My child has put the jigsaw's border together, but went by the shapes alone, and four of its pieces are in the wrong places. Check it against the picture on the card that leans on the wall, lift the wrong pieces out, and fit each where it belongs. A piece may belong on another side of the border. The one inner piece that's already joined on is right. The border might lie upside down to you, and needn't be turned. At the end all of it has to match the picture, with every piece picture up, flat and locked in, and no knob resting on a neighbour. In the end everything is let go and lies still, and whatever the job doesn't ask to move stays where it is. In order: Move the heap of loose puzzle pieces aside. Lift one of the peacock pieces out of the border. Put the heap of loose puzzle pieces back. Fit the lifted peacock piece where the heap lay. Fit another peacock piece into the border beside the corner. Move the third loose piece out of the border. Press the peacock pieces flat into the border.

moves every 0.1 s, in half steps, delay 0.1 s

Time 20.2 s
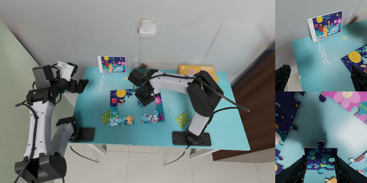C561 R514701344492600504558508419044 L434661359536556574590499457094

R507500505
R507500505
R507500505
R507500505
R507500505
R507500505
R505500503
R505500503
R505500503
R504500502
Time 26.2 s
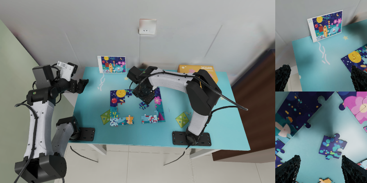C561 R513698347493600505579509440065 L434661359536556575590499457094

R502458509495396497500
R505466506495394497500
R505466506495394497500
R506464511496394498500
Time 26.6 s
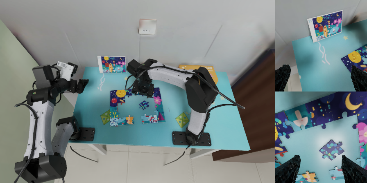C561 R512694351494600502598506483065 L434661359536556575590499457094

R503462513496394498500
R503464513498394497500
R504464515498394497496
R507466515499394498500
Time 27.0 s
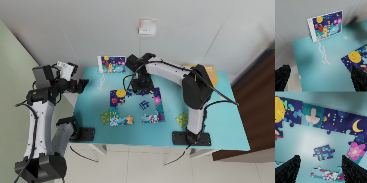C561 R512690354497600499595503531065 L434661359536556575590499457094

R508468519499394498500
R509468521502394499500
R506468523502394499500
R507468525503394498500
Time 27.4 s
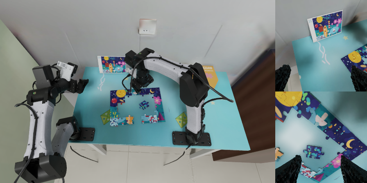C561 R511688357498600497569503573062 L434661359536556575590499457094

R507470528504396499500
R510472528504396499500
R507478528504396499500
R502482529506394501500
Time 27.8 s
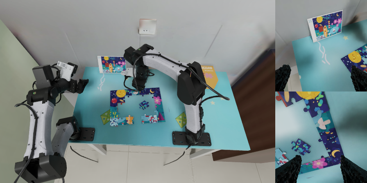C561 R511685362500600499526501596062 L434661359536556575590499457094

R491514520503420500500
R483542514501446502500
R473558511502474503500
R469568512504488505500
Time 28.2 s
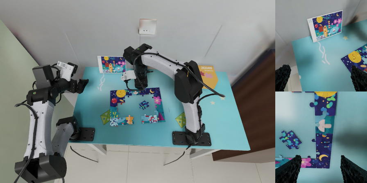C561 R510689364502600498492502600062 L434661359536556575590499457094

R467556513505496506500
R463546511506498508500
R465530510507500509500
R471522508506502508500
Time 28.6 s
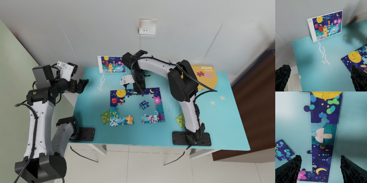C561 R508699365503600498489503599062 L434661359536556575590499457094

R477510506505502506500
R482504504505502506500
R487500503504500505500
R488498501504500505500
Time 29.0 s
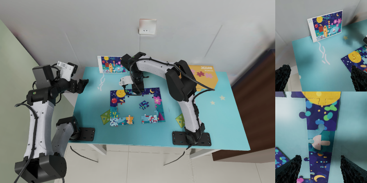C561 R506702365502600499490501600062 L434661359536556575590499457094

R488496501504500505500
R488496501
R489496499
R489496499
R490494500
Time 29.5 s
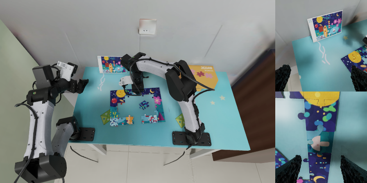C561 R506702366501600500490501600062 L434661359536556575590499457094

R491494502
R491492502
R491494502
R493494501
R491494502
R493494501
R493494501
R493494501
R493494501
R493494501
R493494501
R493494501
R494494499
